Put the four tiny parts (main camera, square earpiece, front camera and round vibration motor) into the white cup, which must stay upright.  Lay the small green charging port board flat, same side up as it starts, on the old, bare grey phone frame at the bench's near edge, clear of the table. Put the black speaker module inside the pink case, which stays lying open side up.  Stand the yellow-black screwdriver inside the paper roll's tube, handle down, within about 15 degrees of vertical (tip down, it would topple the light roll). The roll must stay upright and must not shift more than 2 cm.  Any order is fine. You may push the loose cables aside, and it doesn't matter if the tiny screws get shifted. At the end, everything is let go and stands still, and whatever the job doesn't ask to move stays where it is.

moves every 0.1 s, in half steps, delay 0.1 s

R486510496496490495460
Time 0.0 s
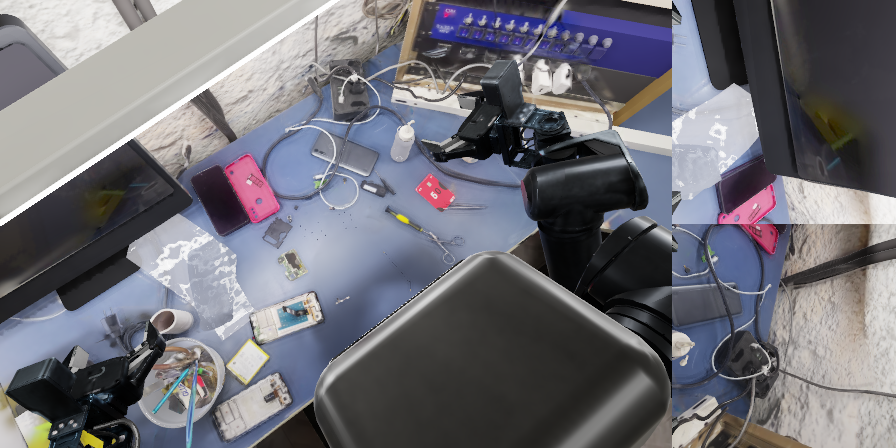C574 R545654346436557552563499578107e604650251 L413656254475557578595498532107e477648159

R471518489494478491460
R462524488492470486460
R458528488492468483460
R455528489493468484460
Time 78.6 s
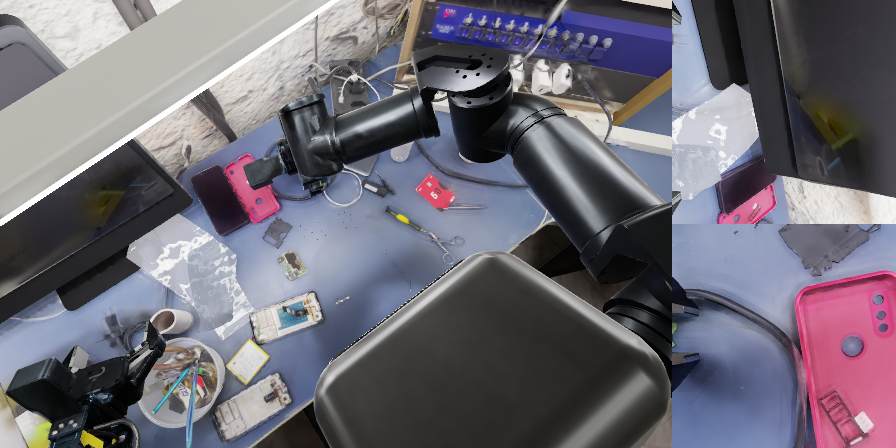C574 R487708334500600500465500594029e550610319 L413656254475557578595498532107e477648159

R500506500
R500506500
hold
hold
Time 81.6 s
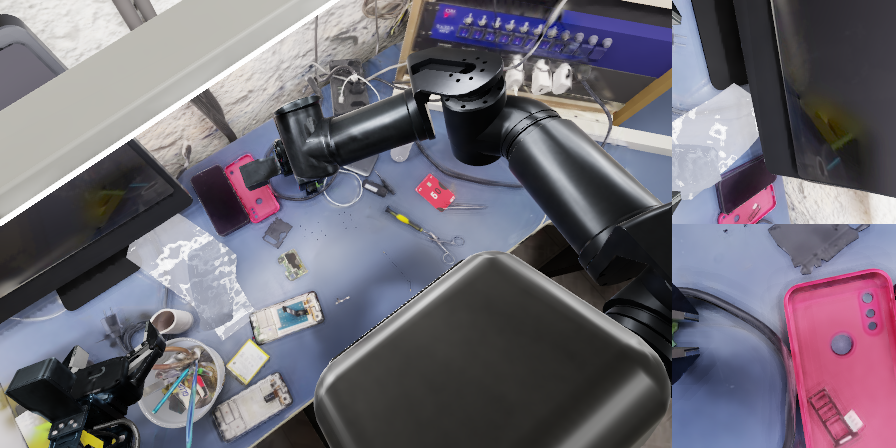C574 R483708333500600500465500594020e547610318 L413656254475557578595498532107e477648159

R462472507
R477450502
R493432493
R505444470502492501490
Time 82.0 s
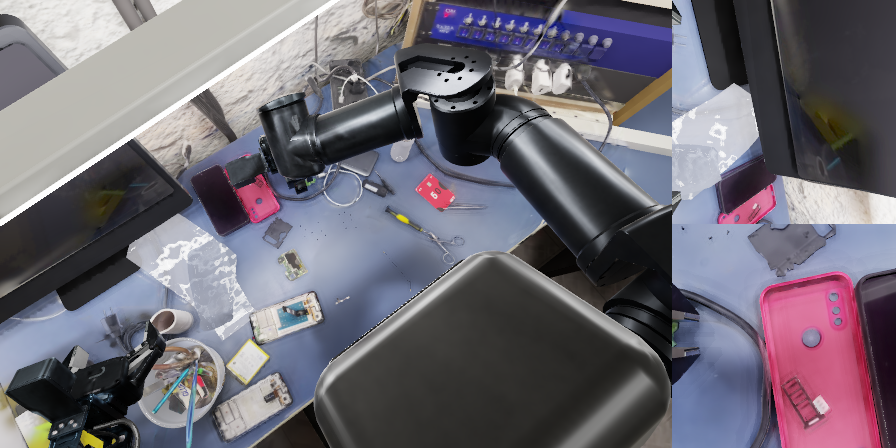C574 R480700332501600500465501594020e544607318 L413656254475557578595498532107e477648159

R511466448502484501490
R516482441500482500490
R517490442499482502490
R519496439499480502490
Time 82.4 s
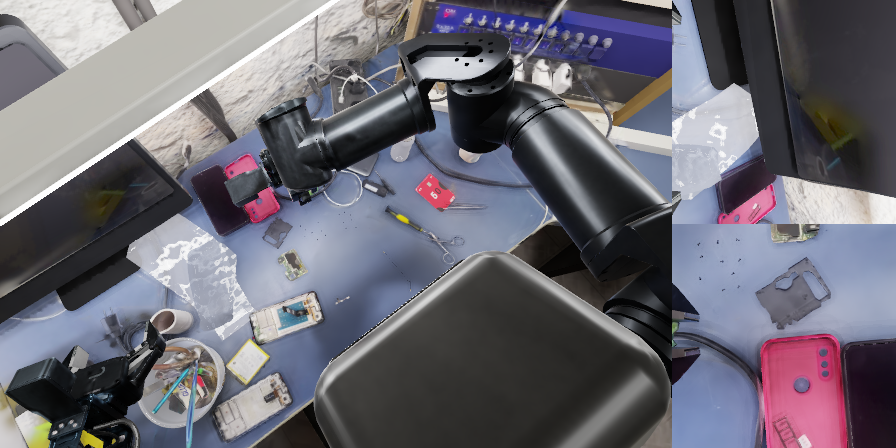C574 R483696321500600501454499589020e548605321 L413656254475557578595498532107e477648159

R521500436498480499490
R523502434498480499490
R524502432500480500490
R524502432500480500490
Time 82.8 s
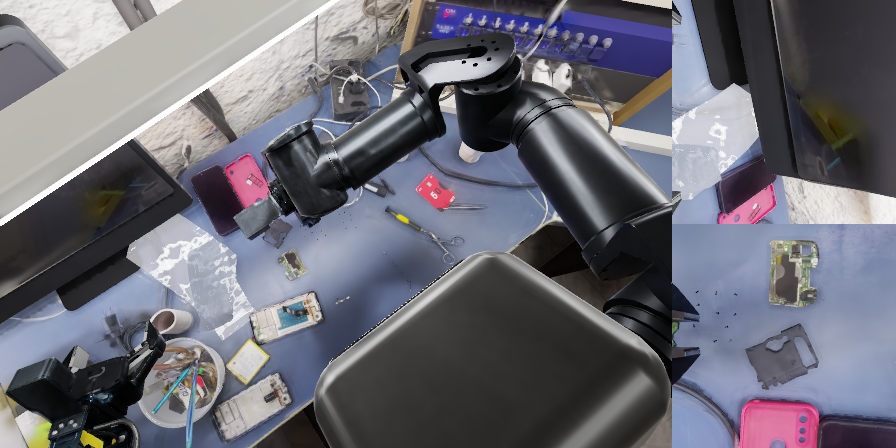C574 R487696306500600501440499580020e551607321 L413656254475557578595498532107e477648159

R522506431498480499490
R523510434498482499490
R520512437500484500490
R514508459500490500490
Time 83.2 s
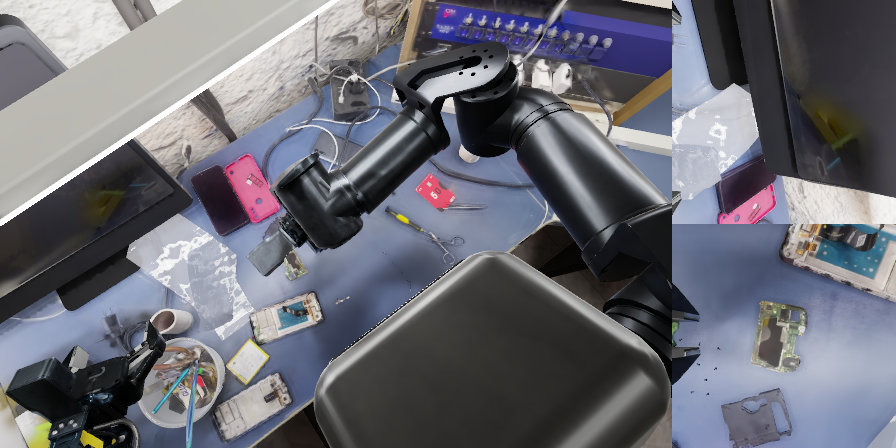C574 R491698295500600501432499573020e551610320 L413656254475557578595498532107e477648159

R508518476
R503528488
R506532487
R504526490e492502495
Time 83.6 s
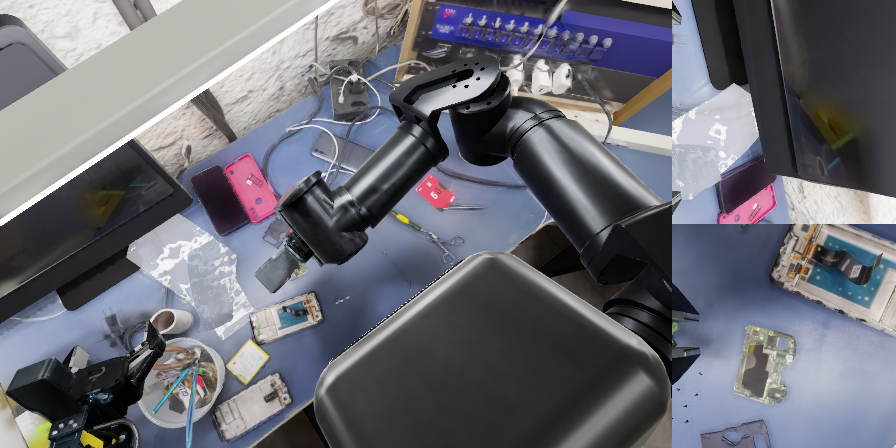C574 R492703291500600500431500572020e551612319 L413656254475557578595498532107e477648159

R503520492e489496498
R497512501
R497510501
R498506499
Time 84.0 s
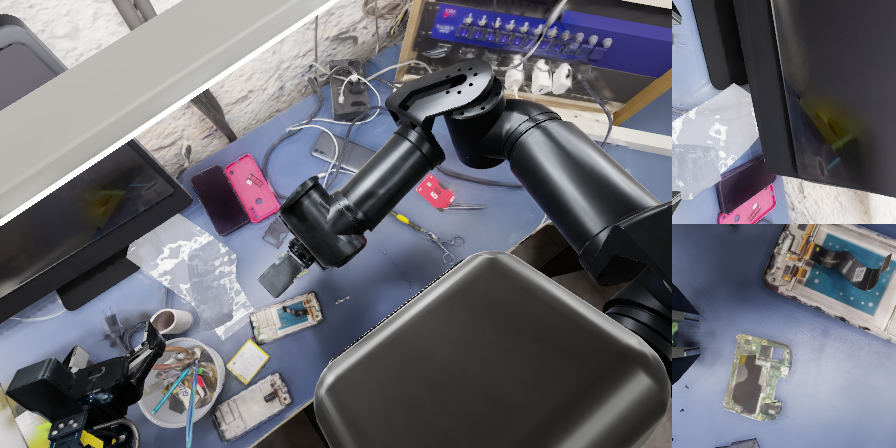C574 R492706291500600501431500572020e550613318 L413656254475557578595498532107e477648159

R500508500
R498510499
R500510500
R498508499e492490502
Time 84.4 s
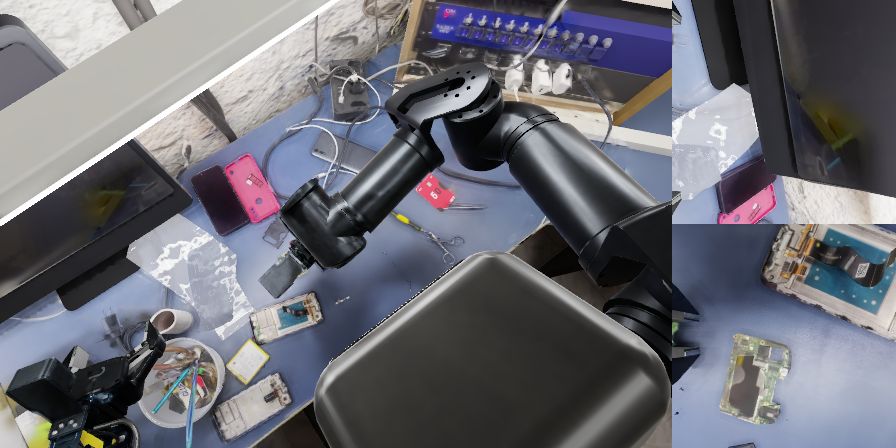C574 R493707291500600500431500572020e549613318 L413656254475557578595498532107e477648159

R499506502e490488501
R495500508502500501514
R497500505500500500508
R498500503500500500505
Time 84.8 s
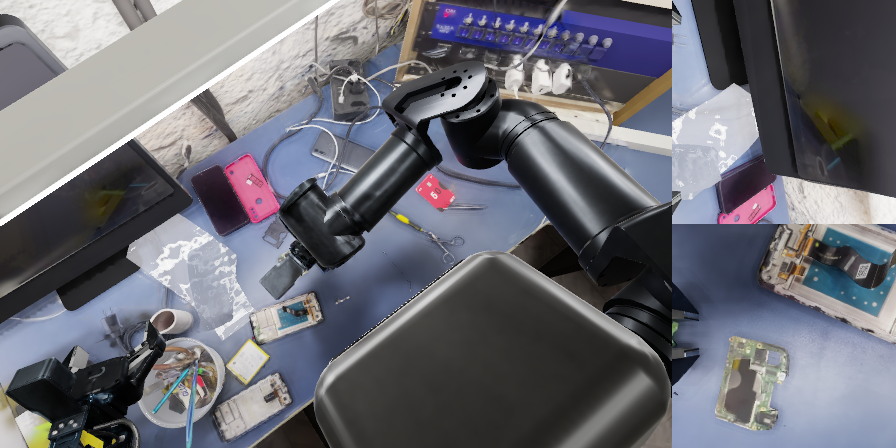C574 R493709290500600500431500572027e549612318 L413656254475557578595498532107e477648159

R498498503
R498498503
R498498503
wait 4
R500482500 L515508507498506499460
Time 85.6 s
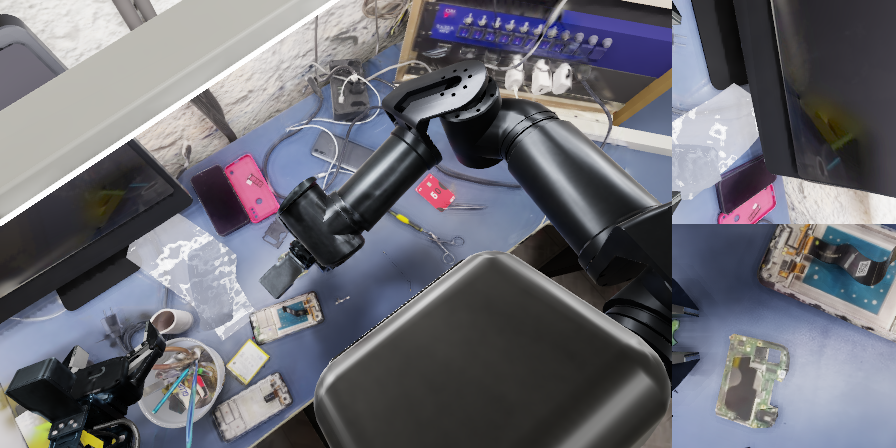C574 R492708290500600500431500572027e549611318 L413656254475557578595498532107e477648159

R500464500 L529514514496512500460
R500448507500496500500 L544524520494518499460
R507442516502492501500 L552526523492522497460
R512456526506478499500 L556530523492522497466
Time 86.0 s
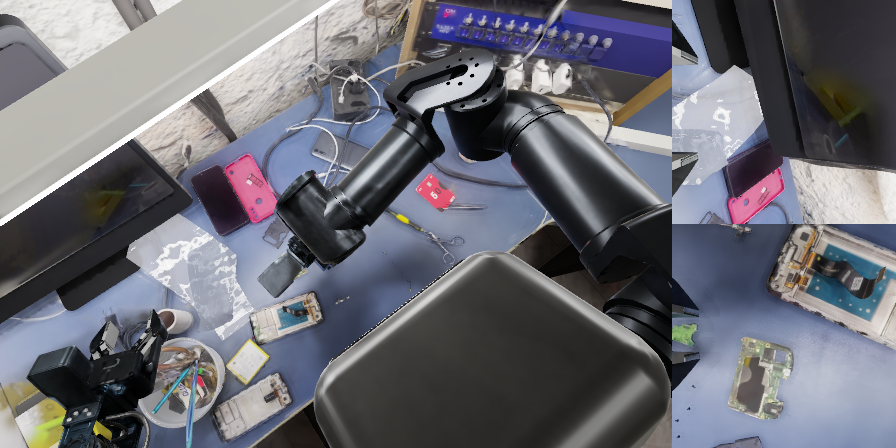C574 R493700292501600500429500570027e549606320 L421659258484560578598498521052e475647157

R518474528508466495500 L555530525491522499480
R521484534510462495506 L555532525491522499493e465486485
R521488534510460495506 L553528524491524499500e461486490
R523490535510460495505 L552528523491524499500
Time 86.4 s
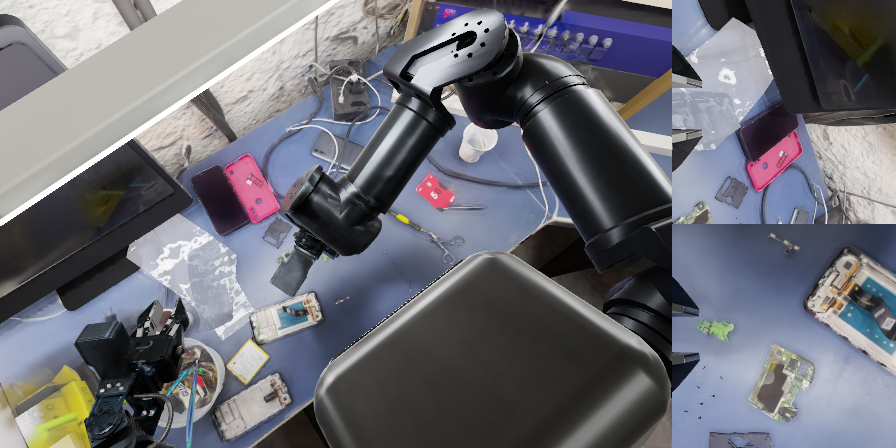C574 R497696297503600506413500549031e548594324 L432665263497565576600498505032e469645155

R523492535510462495500 L554526527493522500500
R524492534510462495500 L554526527493522500500
R523492531509462496500 L552526526493522500500
R523490531509462496500 L552526526493522503500
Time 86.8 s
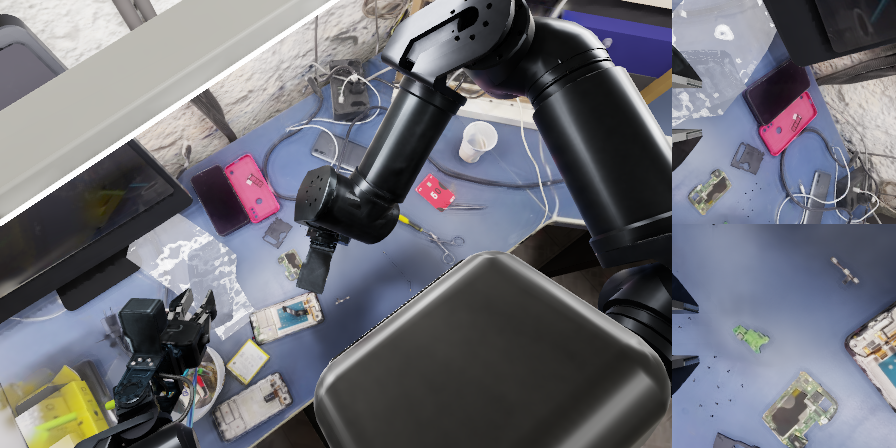C574 R501695303502599513403499523033e547582325 L443670268509569572599498490032e462643156

R524490534511462497500 L552526526493524503500
R525492532511462497500e516468505 L552526526492524502500
R526494530511462497500e519474507 L551524527493522503500
R530496528508464498500 L553524528493522503500
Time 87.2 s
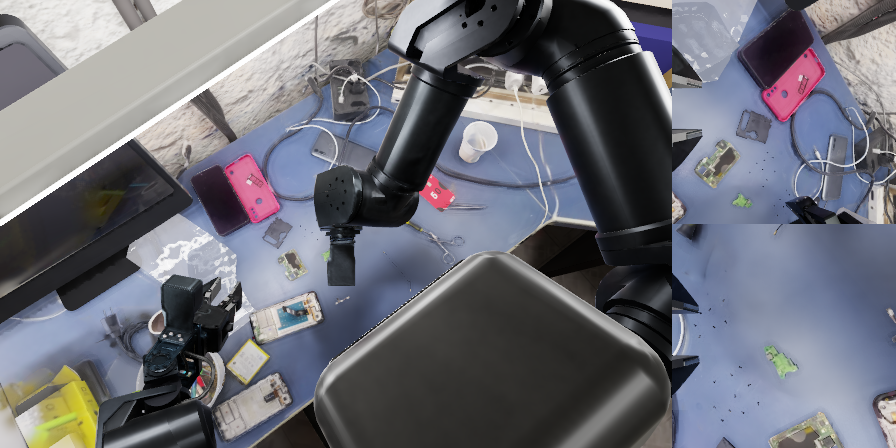C574 R504693310498598522400499494033e548574325 L454676273519572566597498474032e455643161

R526494530508462498500 L552526526493524503500
R525492532509462501500 L550524526493524503500
R525492532511462502500e520470503 L550524526492522505500
R528492531509464501500e523476505 L551524527494522506500
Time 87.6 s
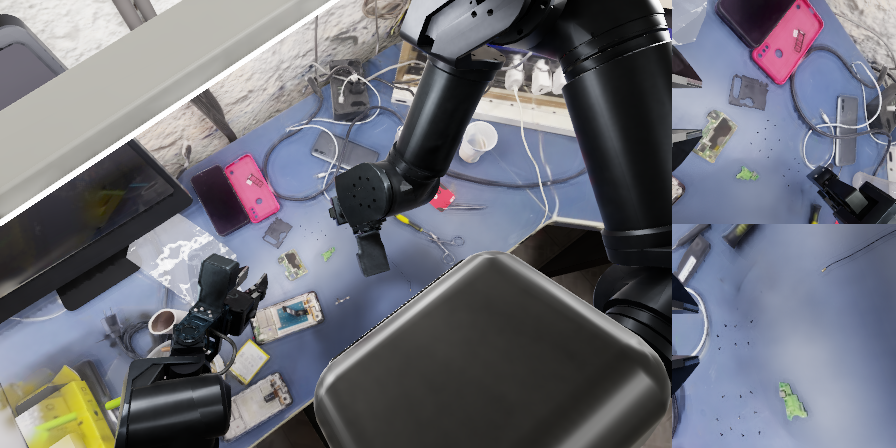C574 R508692317488596527407499462033e551567325 L466682278528577558590499457032e448643170

R530494528506466501500 L554524527495524504500
R526494530508464503500 L552526526493524503500
R528494531510464504500 L550526526494522506500
R528494531510464504500e533484507 L550524529494522506500
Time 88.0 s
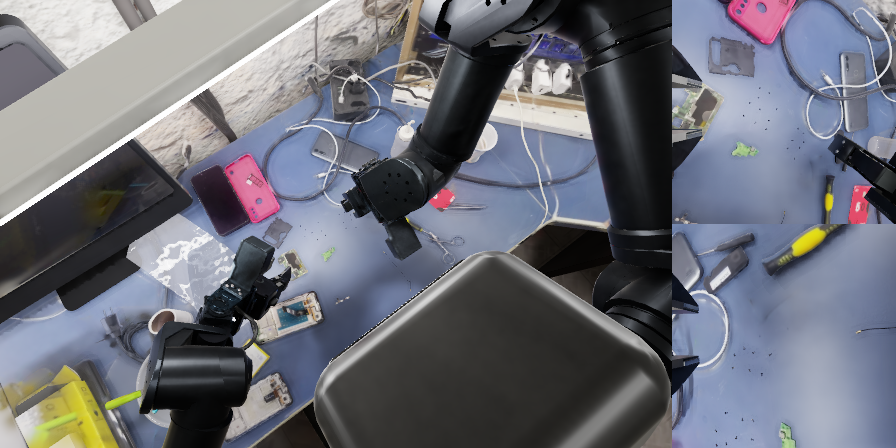C574 R512691322478593528419499441033e554562326 L475687283534580550583499445032e445643179

R529494530508464503500e546490513 L554524527495524504500
R529496532507466504500 L553522528497524505500
R525494535506466506500 L554524527494522506500
R526498533507466504500e549494509 L553524528494522506500
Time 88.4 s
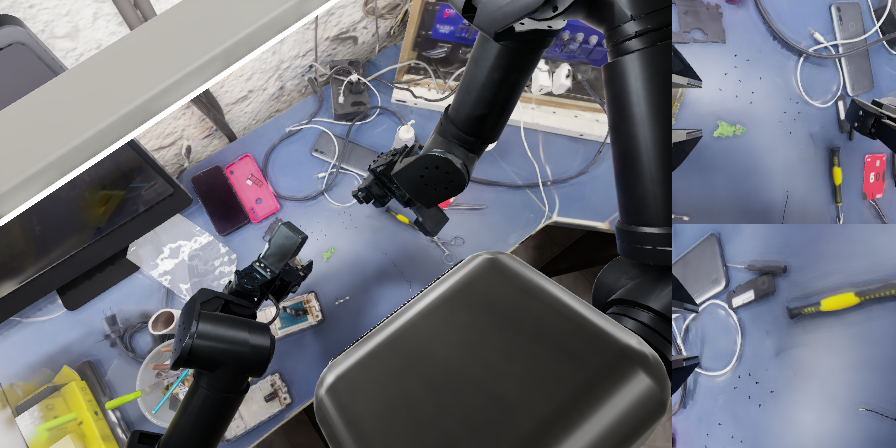C574 R516689327466591524440499420033e560560327 L486692288539583541573499432032e443643190

R525500532507468504500e558504513 L547522527497520505500
R520502524502484504500 L529514518500514504500
R513516517 L520508510498510503500
R508526510500496500500e535532512 L518508509498508503500
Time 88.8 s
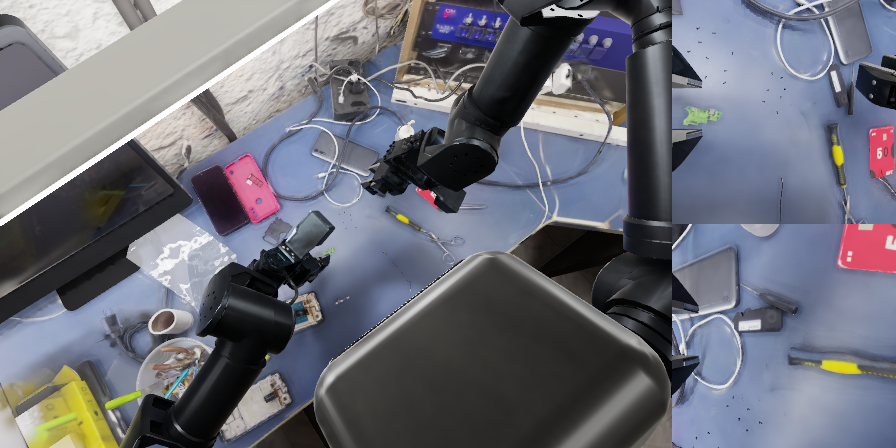C574 R519690332460589522453500412033e567561328 L493695291540585535566500425032e444643199

R508530505e545540514 L517506511499508502500
R508524505 L515506507499506502500
R504520500 L510504506
R504518500499498502500e532528506 L510504506500504500500
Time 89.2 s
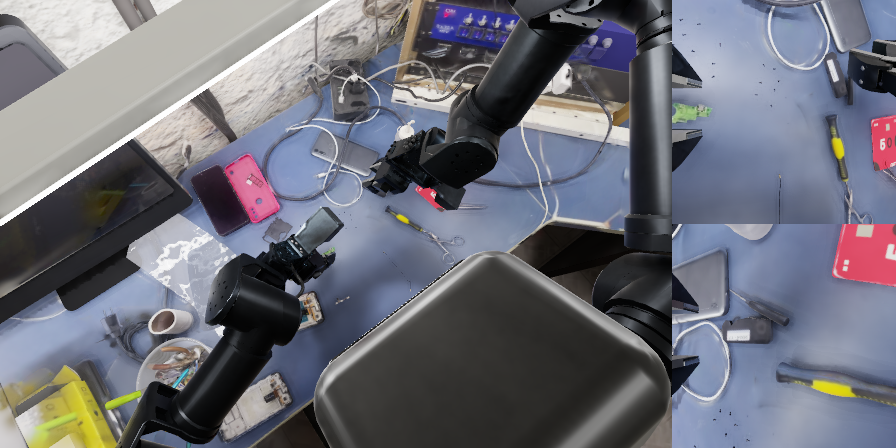C574 R520695334460589521455501411033e573567330 L496697293541585532562500422032e444643203

R503514499e543528506 L506504506
R505514503 L505502503499504502500
R503512499 L508502503
R503512499e531524503 L507502504
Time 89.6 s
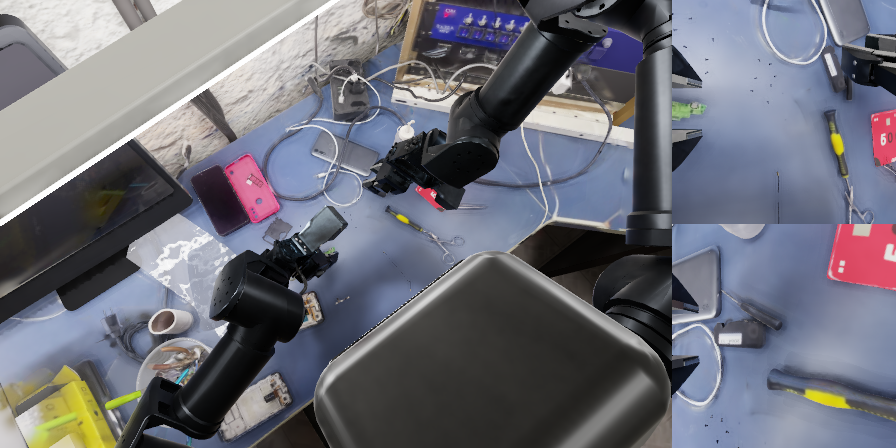C574 R521697334459589521456500410033e578570331 L497697293541586531561500421032e444643204

R503510499e539526501 L505502503500502500500
R502506501 L502500504
R501504498
R502504497
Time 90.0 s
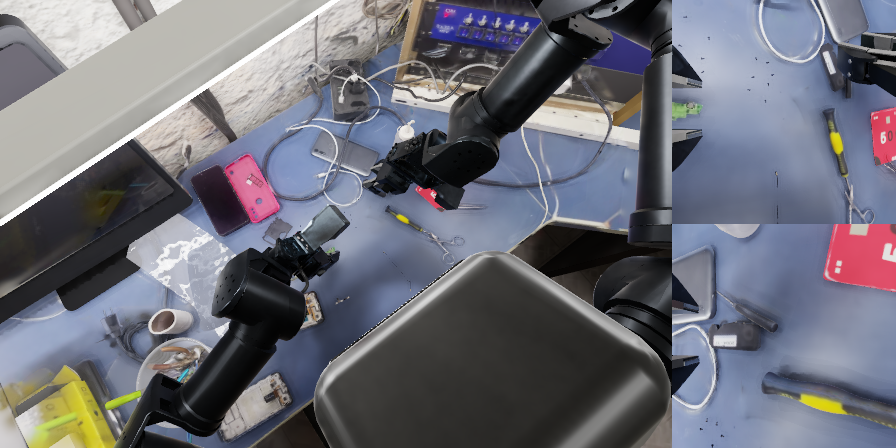C574 R521698335459589521455500411033e581573331 L497698293541586531560500420032e444643205

R502502497
hold
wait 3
L501512498
L499524497
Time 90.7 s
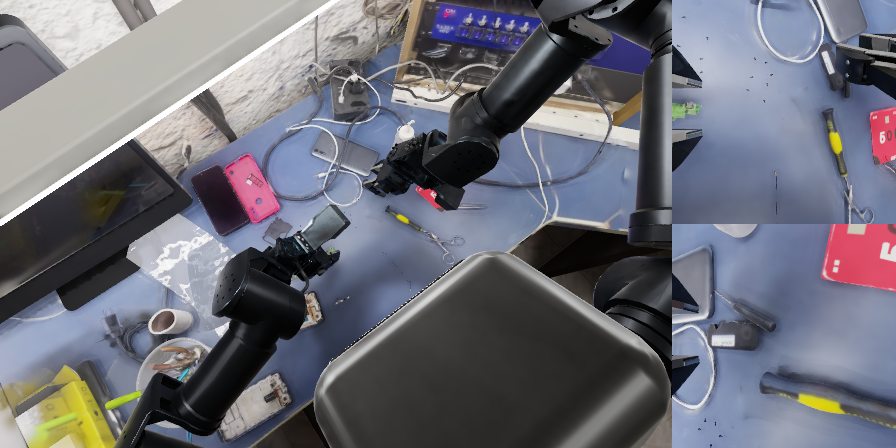C574 R521698334459589520455500411033e581573331 L497698294541586531560500420032e445643205

L499532494
L500530493
L500526493
L500520493
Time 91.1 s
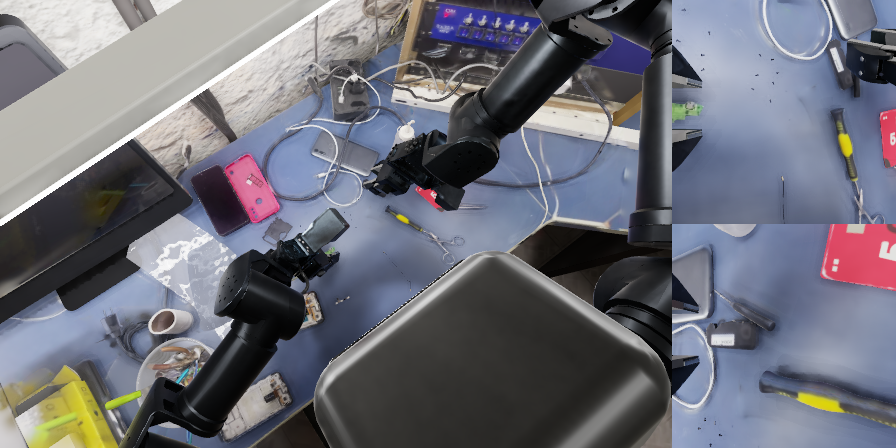C574 R521698334459589520455500411033e582573331 L497703293541586531560500420032e445644204

L499518494
L499516497
L499516497
L501514498
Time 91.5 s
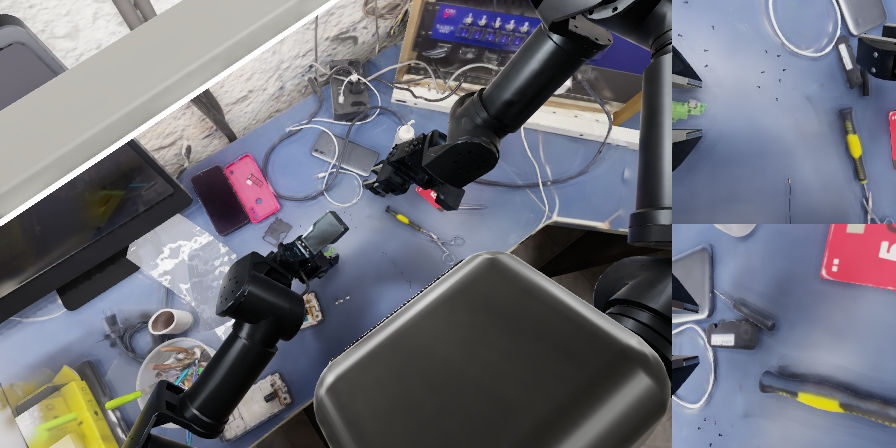C574 R521698334459589520455500411033e582573331 L497706293541586531560500420032e446644203

L500514496
L500512496
L502508497
L501504498
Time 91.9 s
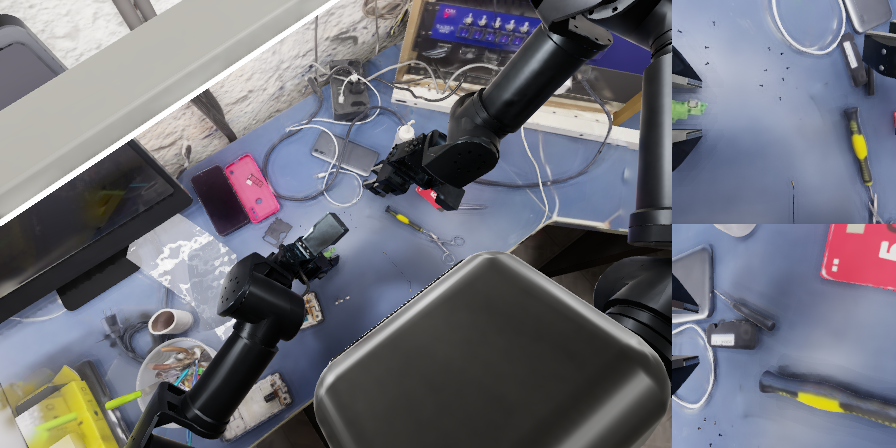C574 R521698334459589520455500411033e582573331 L497708293541586531560500420032e446644203

hold
L499504497
L499504497
L499502497
L499502497
L499502497
L499502497
hold
L499502497
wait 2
L499502497499500502469
L499502497499500502469
L497500498499500502481
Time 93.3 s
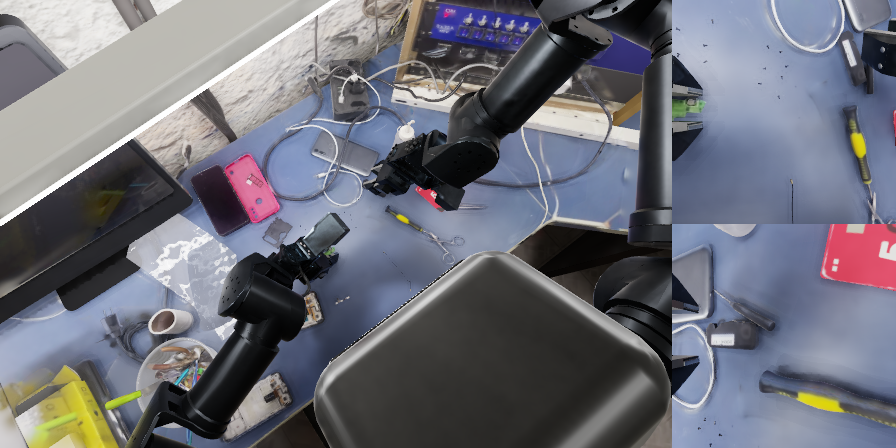C574 R521698334459589520455500411033e582573331 L498707293541586531560500420019e446645203

L498500499500500500482
L498500499500500500482
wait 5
L498484499
L498466499
L497438501
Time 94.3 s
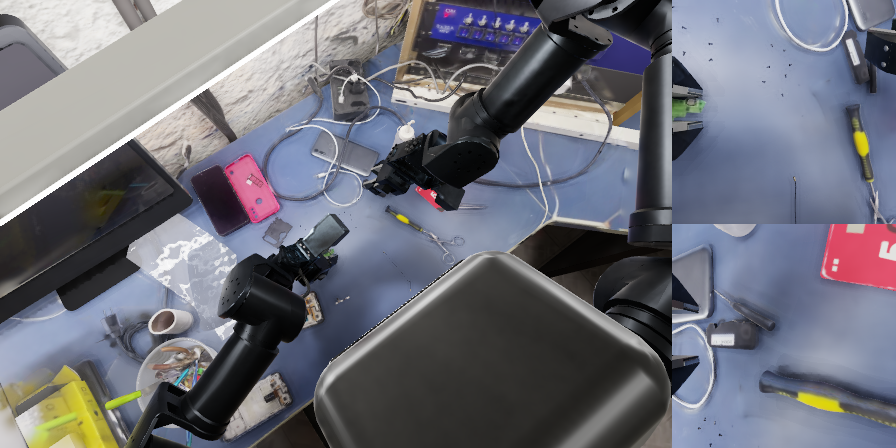C574 R521698334459589520455500411033e582573331 L497705292541586530560499420019e445644202

L491422499
L468420473
L449426447
L447446441
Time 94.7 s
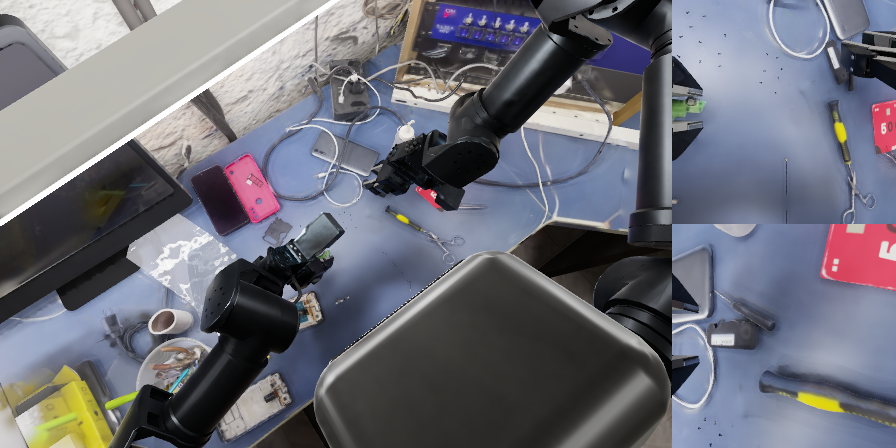C574 R521698334459589520455500411033e582573331 L491691285541586530560499420019e439640198

L460462447
L462470448
L474480467
L475482465502486501490
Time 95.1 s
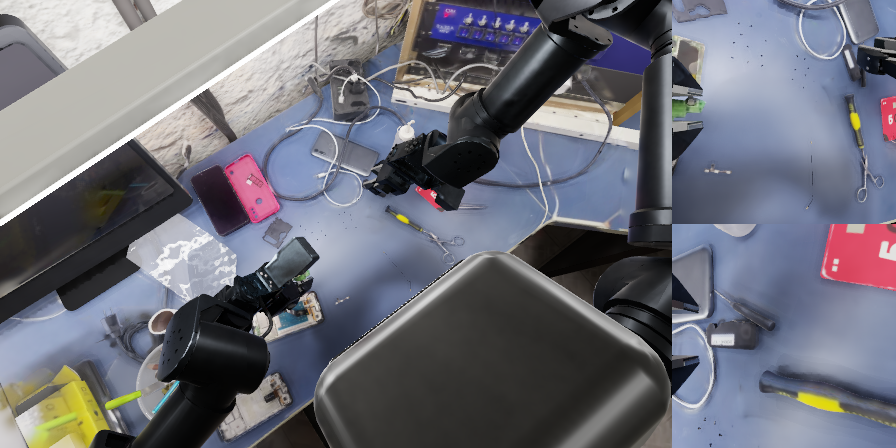C574 R521698334459589520455500411033e582573331 L483685275541586531560500420019e433636186

L470476453501474498490
L477482457501478498490
L475484456500476500490
L472482447500468500490
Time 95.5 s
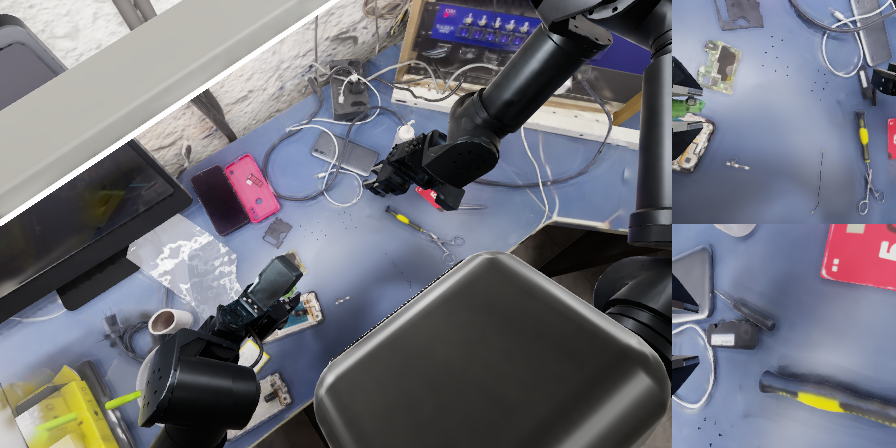C574 R521698334459589520455500411033e582573331 L477681266534586537573500432019e436635174

L481486459501476498490
L484490454499476497490
L471488444500468500490
L483490456501476498490
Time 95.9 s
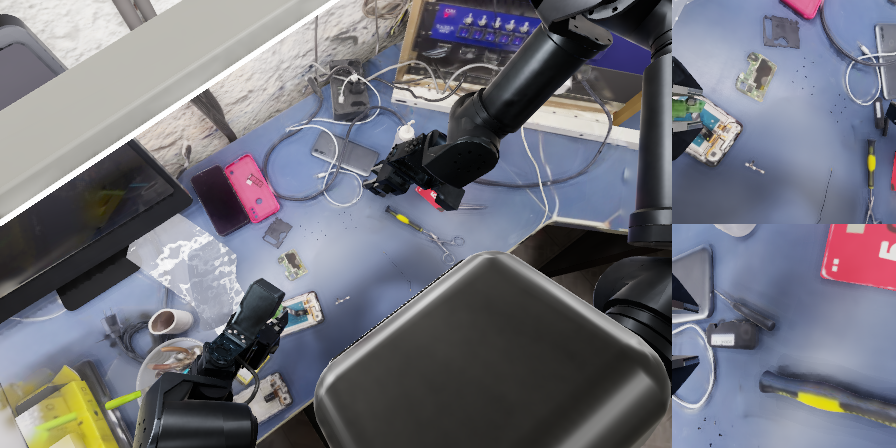C574 R521698334459589520455500411033e582573331 L472679256525586544586501449019e443636162

L485494453501476498490
L476492445501468498490
L486496454499476497490
L486500451499474497490
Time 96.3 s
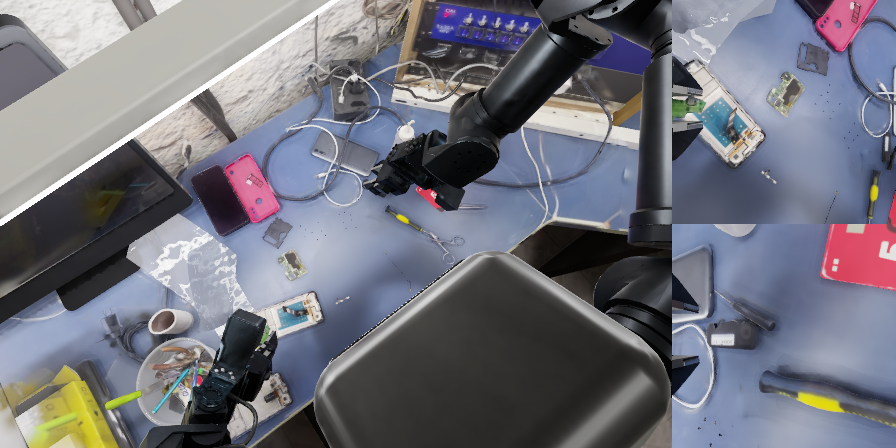C574 R521698334459589520455500411033e582573331 L468678247518586548593500464019e454634147

L478498441501466498490
L487500449498474499490
L488502448498474499490
L481500441500468500490
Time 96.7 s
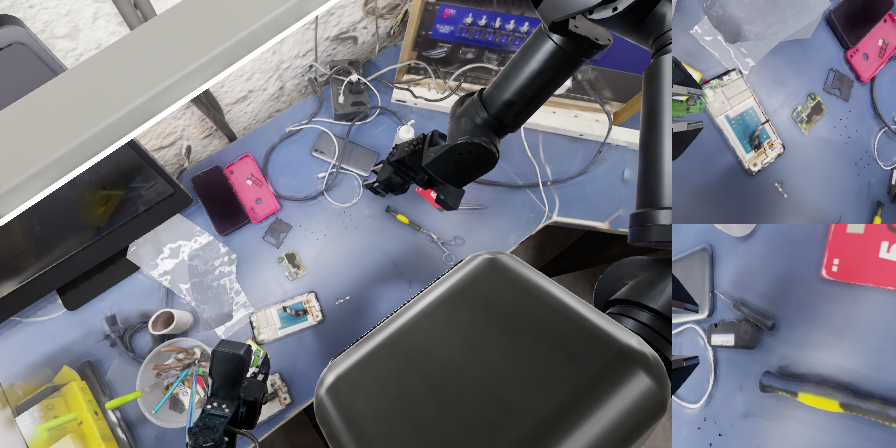C574 R521698334459589520455500411033e582573331 L463677236506585552599502486019e474629135

L489506446498474499490
L497508444498474496490
L491504440500468496490
L491506447498474496490
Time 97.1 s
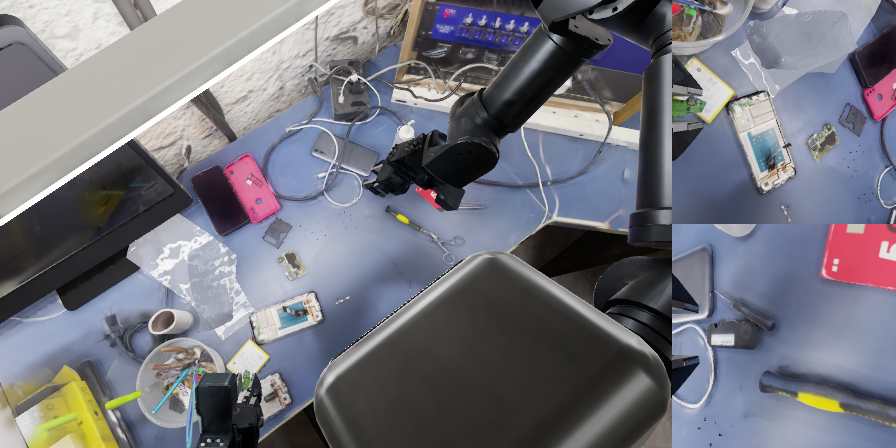C574 R521698334459589520455500411033e582573331 L461678226498585552600500504019e495622130

L485516445497472501490
L479526442500466500490
L488526448497474498490e559456499
L491540469497478501490e522478499
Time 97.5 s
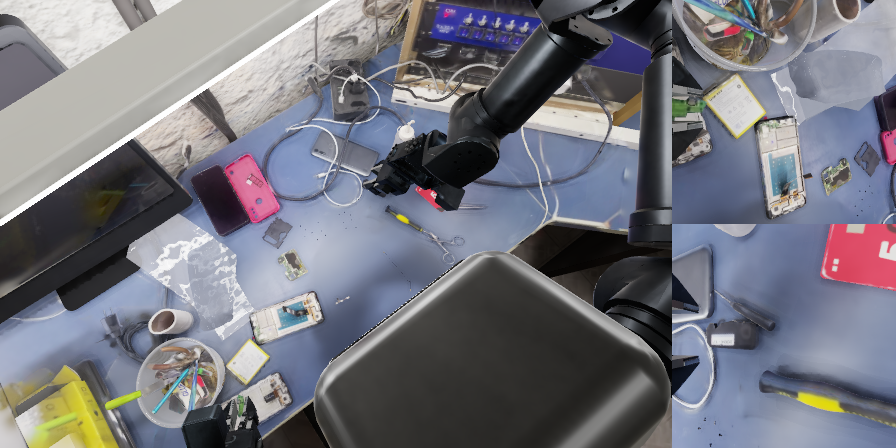C574 R521698334459589520455500411033e582573331 L458682217489586550597499523019e513614130

L491558480499478502490
L497556482498480499490
L500548496501490498490
L500544504e467510489
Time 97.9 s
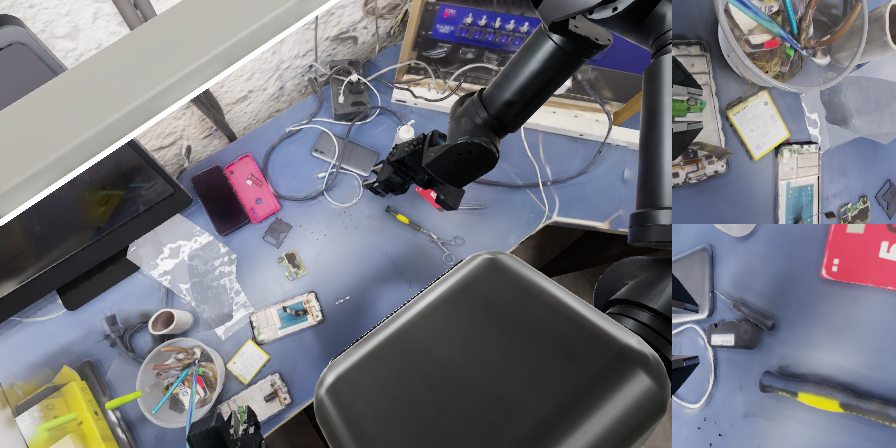C574 R521698334459589520455500411033e582573331 L457692213483586548594500533019e516613131

L498542503e453506480
L496534500
L496528502
L498522503
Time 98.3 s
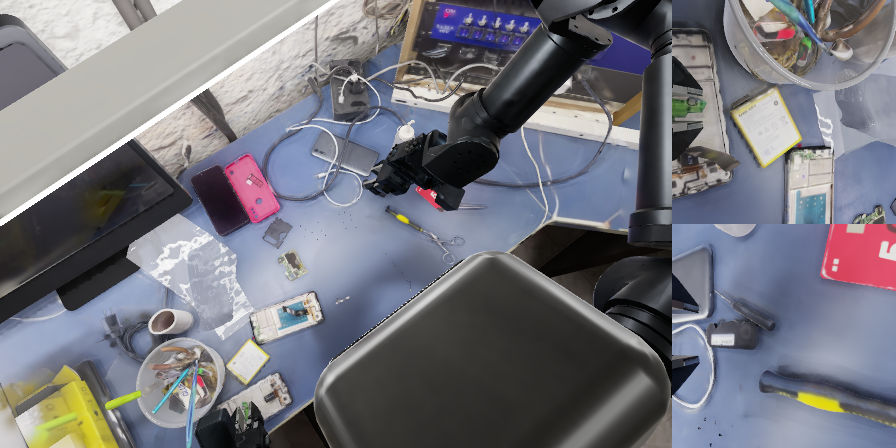C574 R521698334459589520455500411033e582573331 L457700213483586548594500534019e511614129

L498516503e460500484
L498512503e453496480
L498512499
L500512500
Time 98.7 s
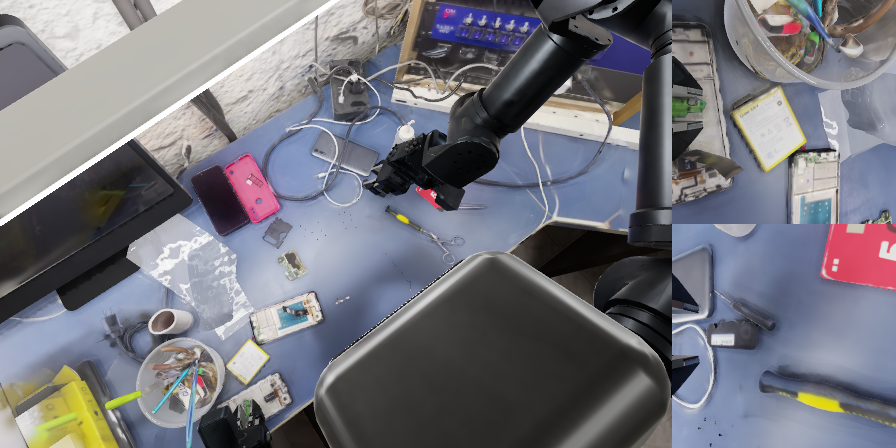C574 R521698334459589520455500411033e582573331 L457703213483586548594500534019e506615127

L501510503
L497504505e469498490
L497504505e464496487
L497506501
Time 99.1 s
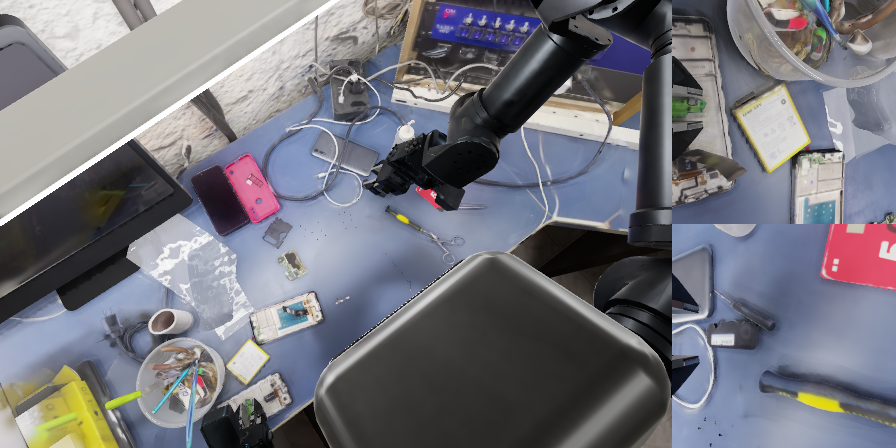C574 R521698334459589520455500411033e582573331 L457704214482586549594500534019e503615126

L500504500500500500514
L499502502500500500507
L499500502
hold
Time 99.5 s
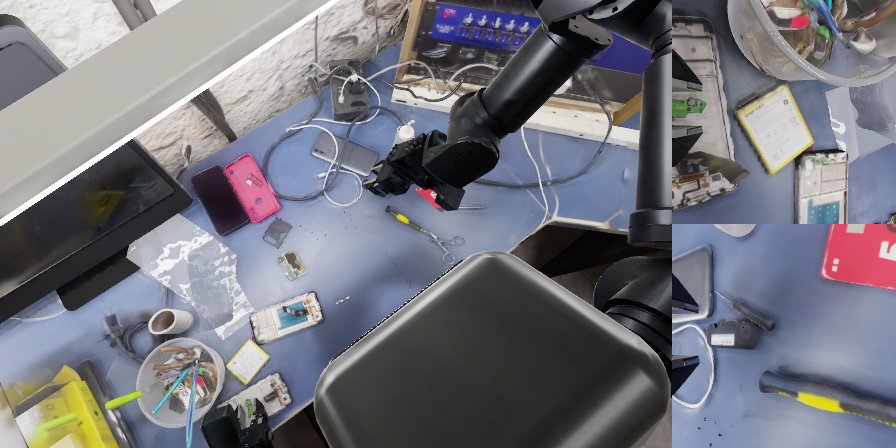C574 R521698334459589520455500411033e581573331 L457705213483586548594500534026e501614125

hold
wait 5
R500512500
R500522500
R501528498
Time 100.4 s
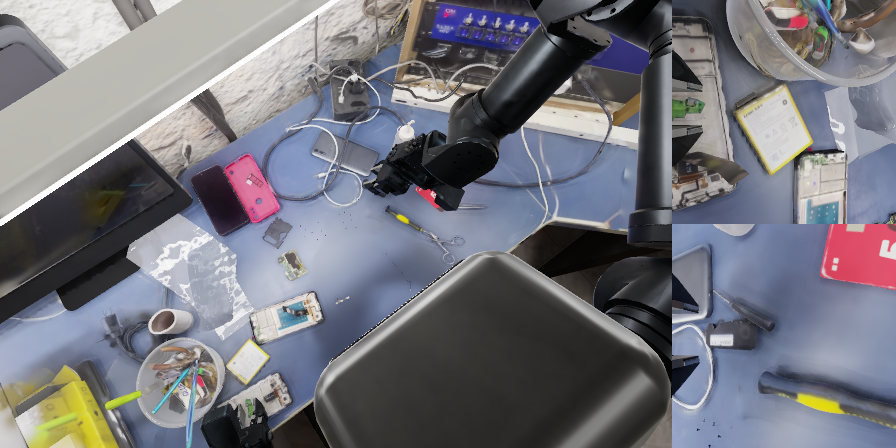C574 R521701335459589521455500411033e582575331 L457705214483586548594500534026e501615125

R500526496e516532501
R500522496e522532499
R503516499
R503514499
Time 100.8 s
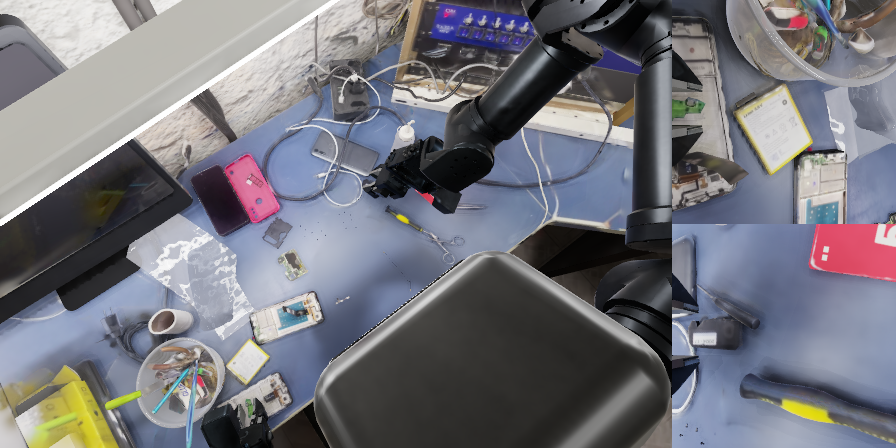C574 R521704334459589520455500411033e583579331 L457705214483586548594500534026e501615125

R502514501
R500514500
R498510499e510514499
R499510497e513516499
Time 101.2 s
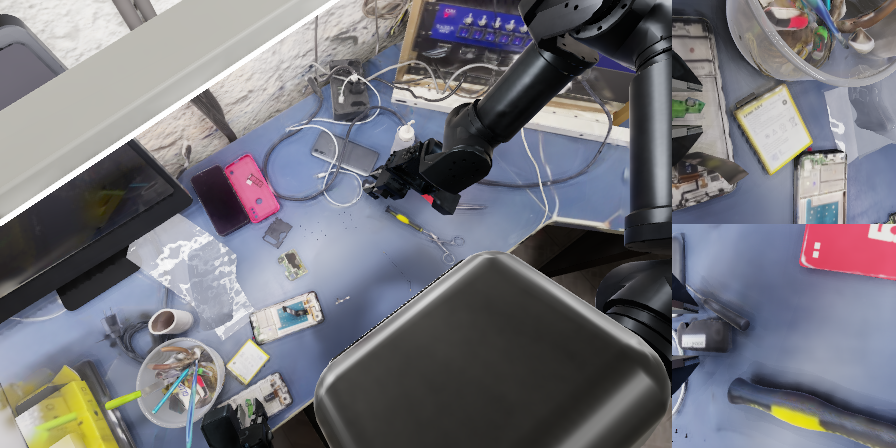C574 R521706334459589520455500411033e583581331 L457705214483586548594500534026e501615126

R502512501
R503508499
R501504498
R498502499500498500467
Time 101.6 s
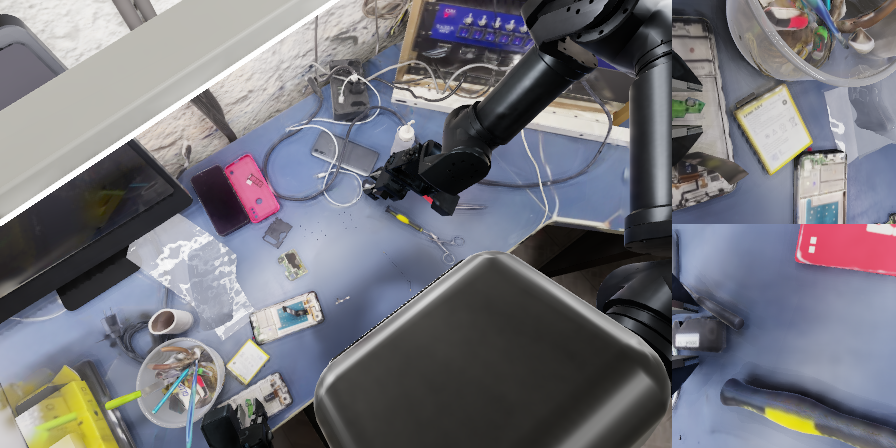C574 R521707334459589520455500411028e584583331 L457705214483586548594500534026e501615126

R500502500500498500467
R500502500500500500477
R501502498500500500477
R501502498500500500477
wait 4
R501484498 L500488500
R501468498 L500476500
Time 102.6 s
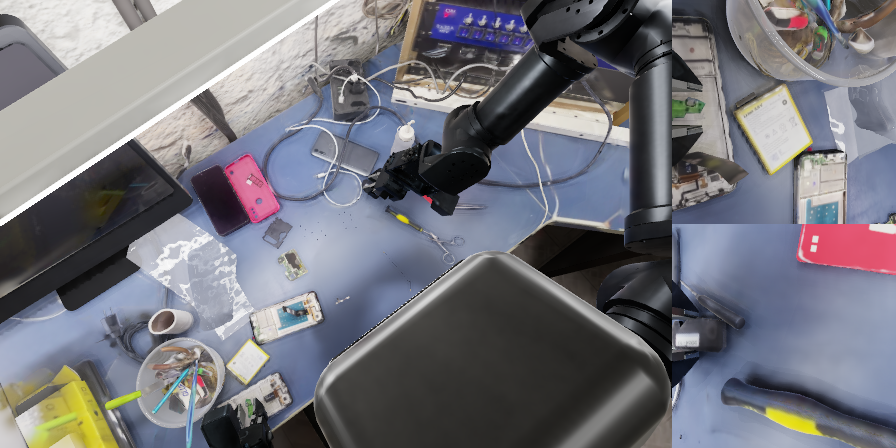C574 R521706334459589520455500411024e585581331 L457704214483586549594500534026e501614125

R496444502 L499462497
R492428505 L500456496e489474484
R456424503 L499436497e488464481
R423428499502504501490e478468501 L499420494
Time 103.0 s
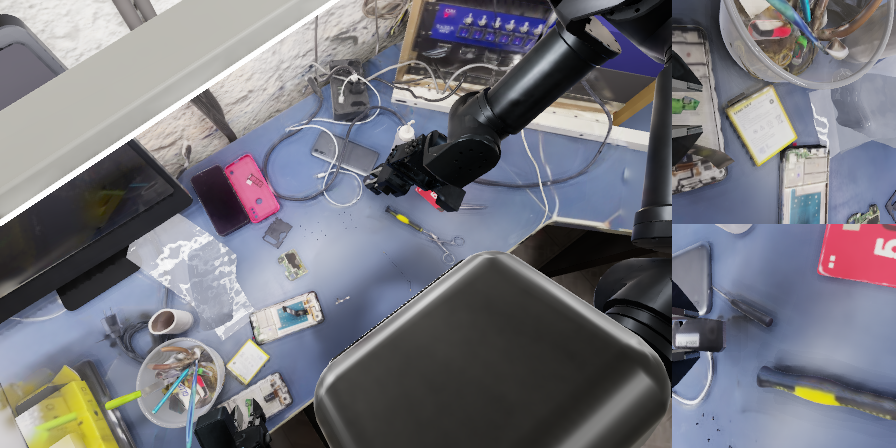C574 R517693333461590521454500411024e585575331 L457692214483586549594499534026e501610123

R410454493503504502490e457492504 L498420496
R414482491501506503490 L498428496
R424500490499506502490 L498432496
R450500493 L497456498e442452473
